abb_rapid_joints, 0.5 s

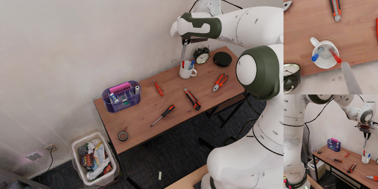R joints -38 14 18 -110 -2 139 -140, 634 -227 273, 20 -5 -98, 27 96 1, 20. Camera 41 357 1031, 47 -25 -85, -47 -88 0
MoveAbsJ [-37.7,14.3,18.3,-110.4,-1.7,139.4,-139.9], vmax, fine, tool0;
g_MoveTo 20.4;

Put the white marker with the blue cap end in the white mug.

MoveAbsJ [-39.2,16.5,17.7,-107.5,-1.6,138.6,-143.0], vmax, fine, tool0;
g_MoveTo 0.0;
